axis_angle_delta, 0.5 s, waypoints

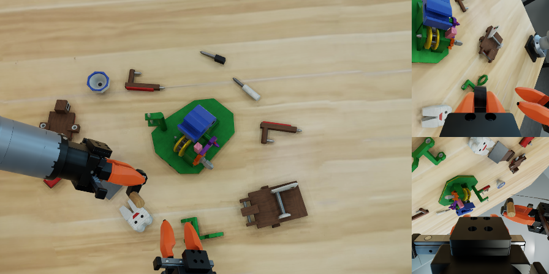R 175 45 177, 84 18 -50, 12 85 51, 31. L 259 106 184, -14 -72 -67, -59 -49 65, 13. Camera 138 1 756, 30 -2 -95, -8 -100 0

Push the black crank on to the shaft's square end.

right position: 0.0 0.0 0.0; gripper: 3.0
left position: 0.0 -2.1 -1.6; rotation: -0.43 0.68 0.60 13.4; gripper: 0.0
